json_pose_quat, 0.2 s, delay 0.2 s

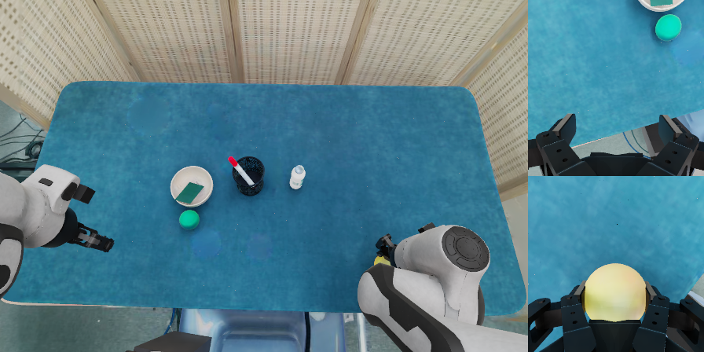R 353 -288 74, 1 -2 -100, -80 -59 0, 52. L 301 384 237, 0 0 -100, -21 -98 0, 85. Camera 244 6 876, 35 6 -93, 14 -99 -1
{"right": {"position": [0.353, -0.288, 0.074], "rotation": [0.007, 0.893, -0.450, 0.008], "gripper": 0.052}, "left": {"position": [0.301, 0.384, 0.237], "rotation": [0.001, 0.994, -0.106, 0.002], "gripper": 0.085}}

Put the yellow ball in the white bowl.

{"right": {"position": [0.350, -0.284, 0.085], "rotation": [0.004, 0.893, -0.449, -0.001], "gripper": 0.012}, "left": {"position": [0.300, 0.384, 0.237], "rotation": [0.000, 0.994, -0.105, 0.002]}}
